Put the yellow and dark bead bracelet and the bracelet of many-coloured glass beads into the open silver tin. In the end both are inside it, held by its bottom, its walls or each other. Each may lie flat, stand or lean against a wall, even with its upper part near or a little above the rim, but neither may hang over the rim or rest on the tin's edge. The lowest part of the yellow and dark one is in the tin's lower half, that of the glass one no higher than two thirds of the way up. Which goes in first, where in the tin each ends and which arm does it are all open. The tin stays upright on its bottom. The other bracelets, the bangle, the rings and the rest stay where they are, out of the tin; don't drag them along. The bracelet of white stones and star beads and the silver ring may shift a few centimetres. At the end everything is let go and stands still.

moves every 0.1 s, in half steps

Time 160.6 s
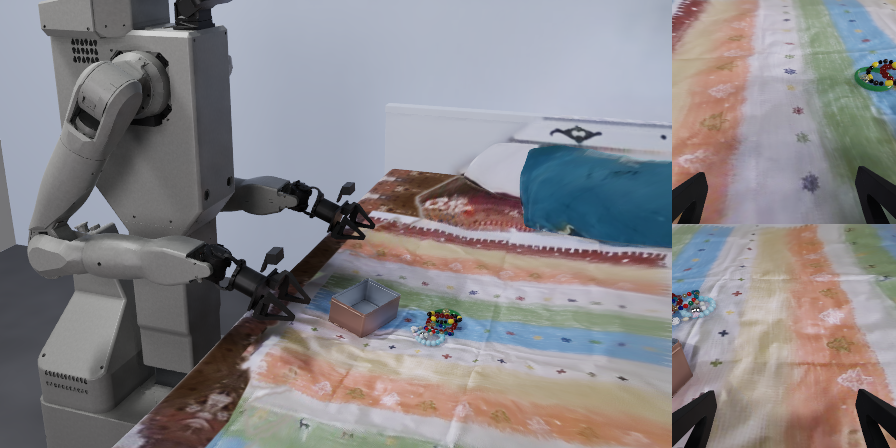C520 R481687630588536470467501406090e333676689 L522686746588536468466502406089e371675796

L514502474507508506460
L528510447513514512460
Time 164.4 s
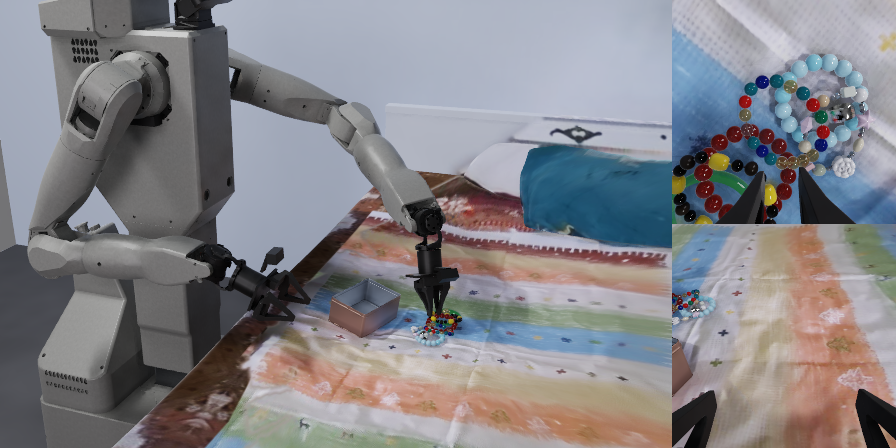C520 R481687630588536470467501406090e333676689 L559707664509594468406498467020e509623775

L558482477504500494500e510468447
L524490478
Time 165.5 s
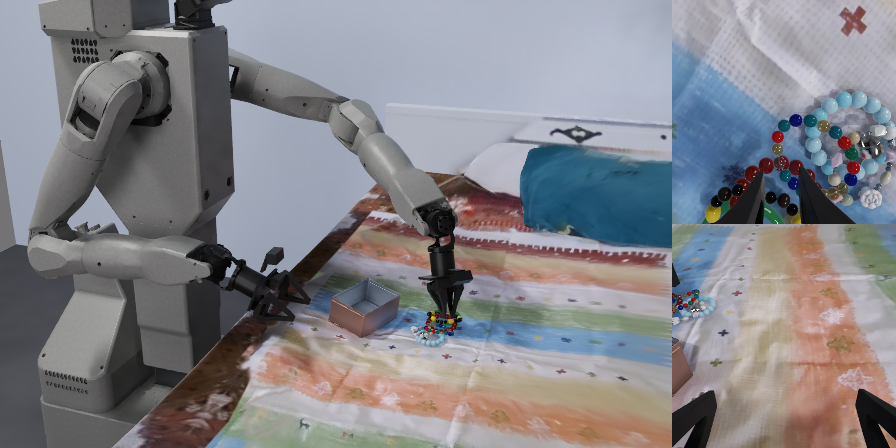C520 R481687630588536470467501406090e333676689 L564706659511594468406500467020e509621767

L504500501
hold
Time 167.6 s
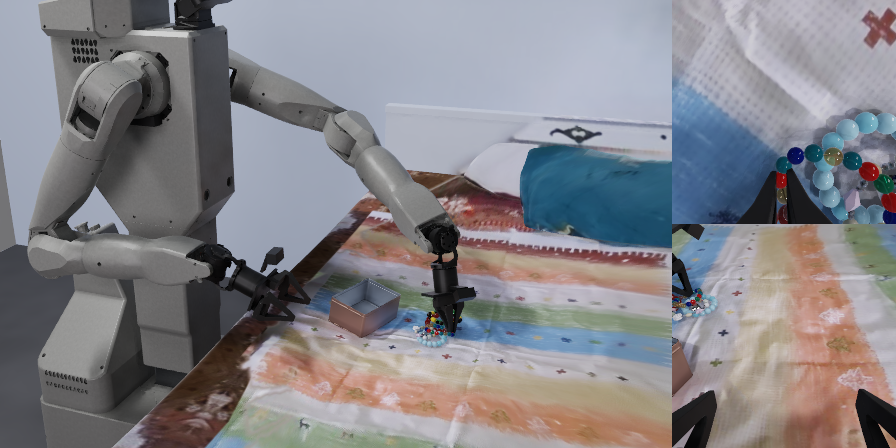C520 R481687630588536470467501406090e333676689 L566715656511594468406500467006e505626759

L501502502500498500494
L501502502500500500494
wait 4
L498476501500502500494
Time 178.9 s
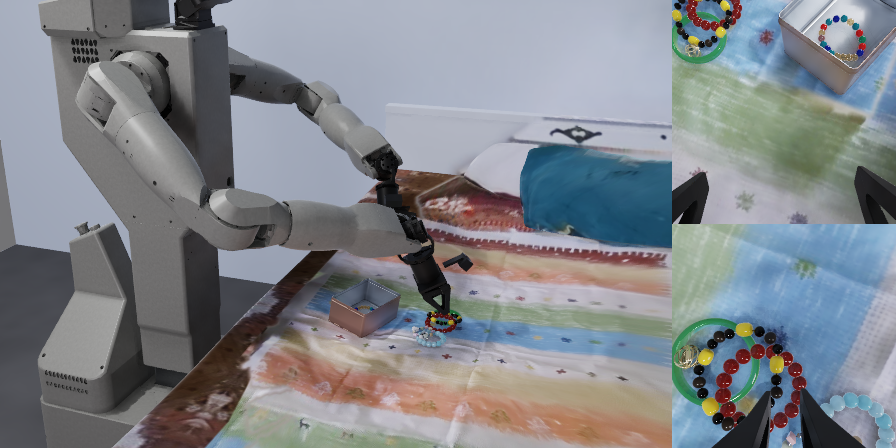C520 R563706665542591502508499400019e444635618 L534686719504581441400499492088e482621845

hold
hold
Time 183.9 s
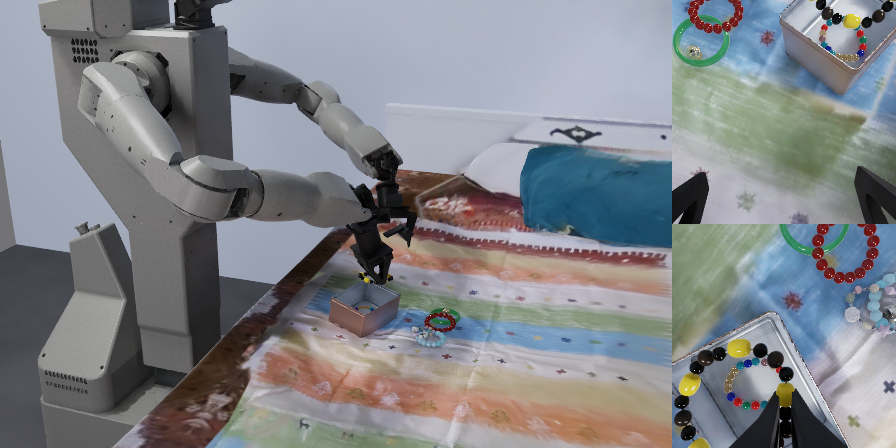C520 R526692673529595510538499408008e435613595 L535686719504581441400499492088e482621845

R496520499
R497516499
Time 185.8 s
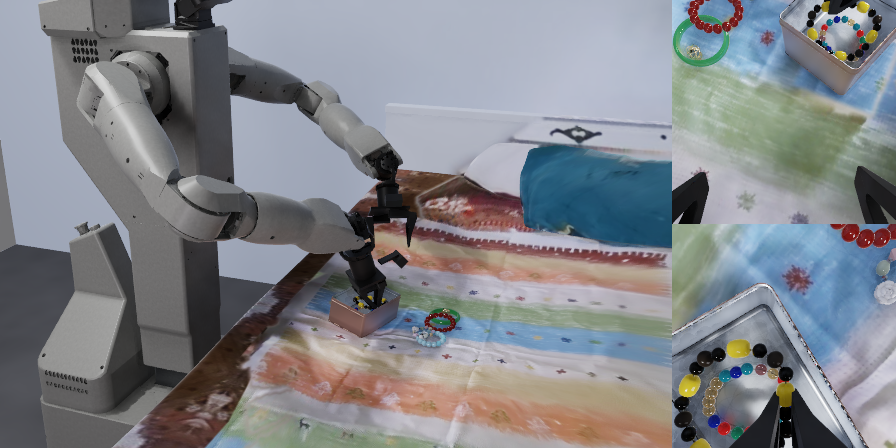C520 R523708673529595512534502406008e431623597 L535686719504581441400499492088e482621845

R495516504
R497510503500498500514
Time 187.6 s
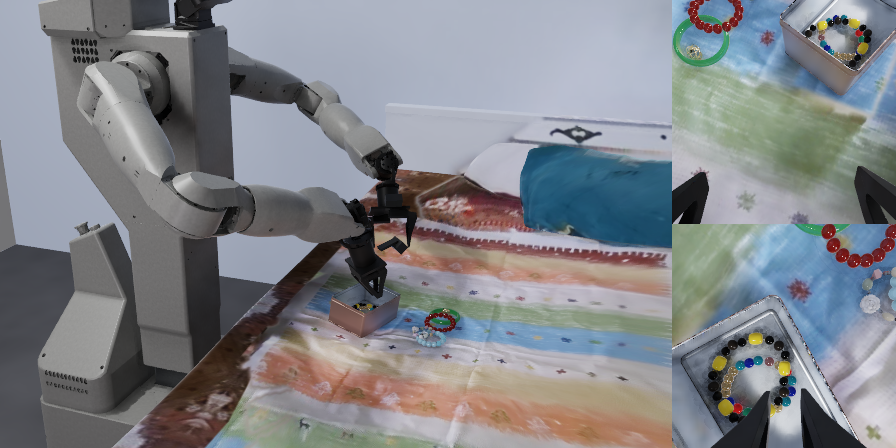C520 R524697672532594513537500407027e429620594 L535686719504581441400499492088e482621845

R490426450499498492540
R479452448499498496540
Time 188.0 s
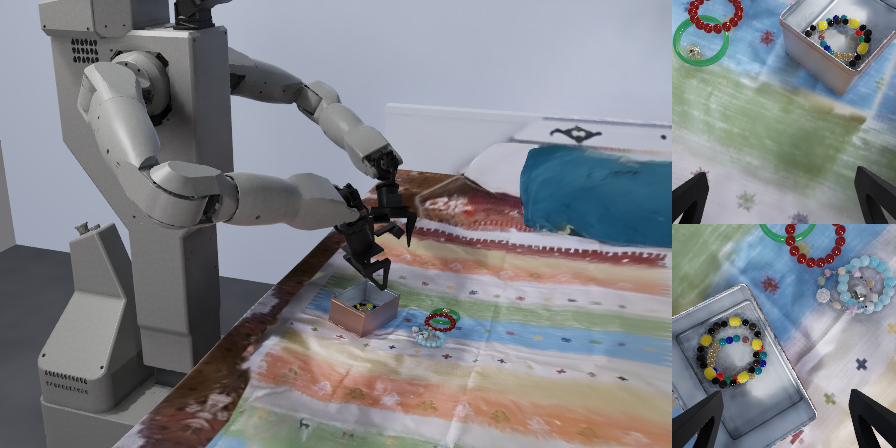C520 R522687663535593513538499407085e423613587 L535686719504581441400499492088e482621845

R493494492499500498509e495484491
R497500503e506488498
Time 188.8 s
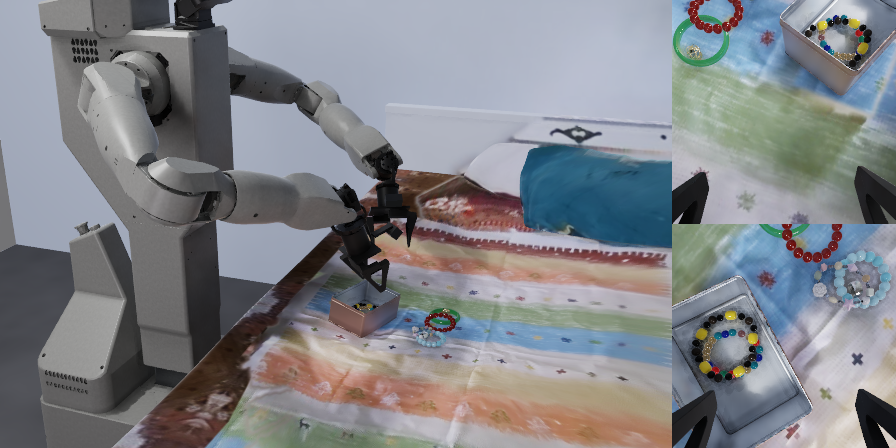C520 R521687663535593512538498408089e422612587 L535686719504581441400499492088e482621845

hold
hold
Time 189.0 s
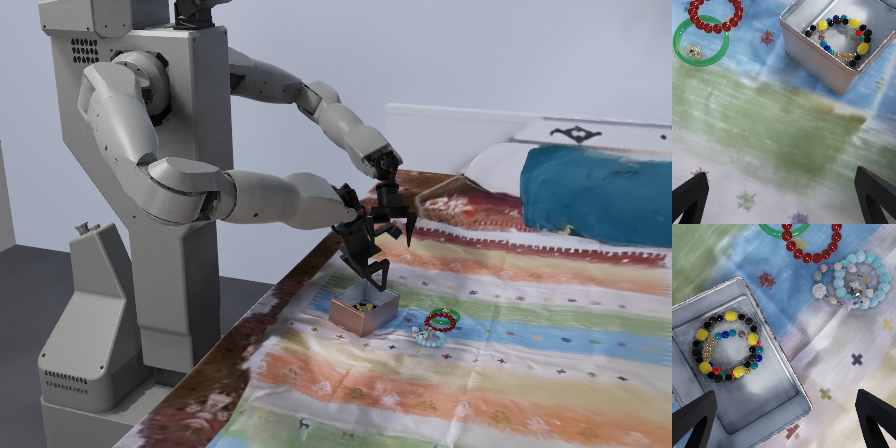C520 R521687663535593512538498408089e422612587 L535686719504581441400499492088e482621845

hold
hold
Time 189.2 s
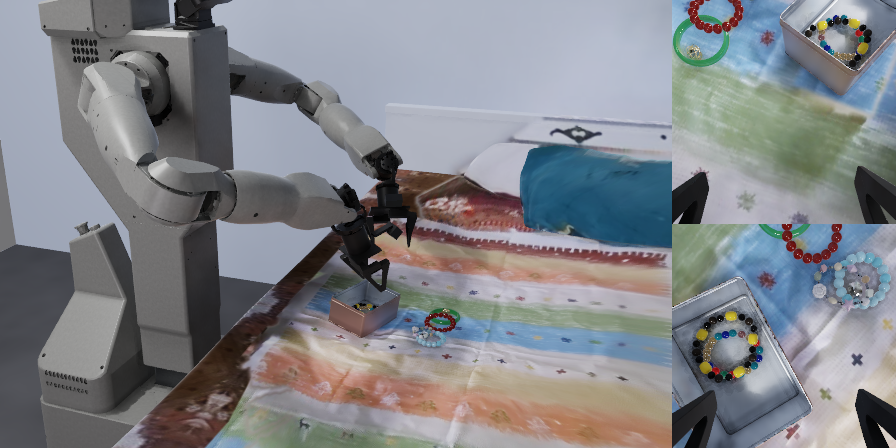C520 R521687663535593512538498408089e422612587 L535686719504581441400499492088e482621845

hold
hold
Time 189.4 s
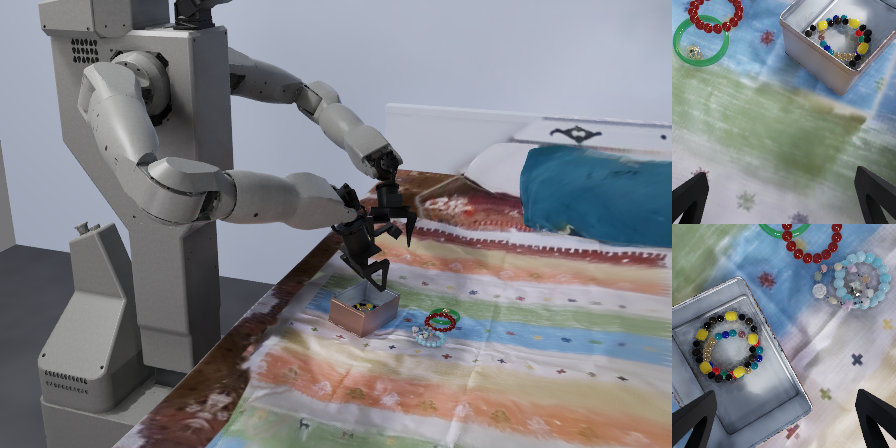C520 R521687663535593512538498408089e422612587 L535686719504581441400499492088e482621845

done
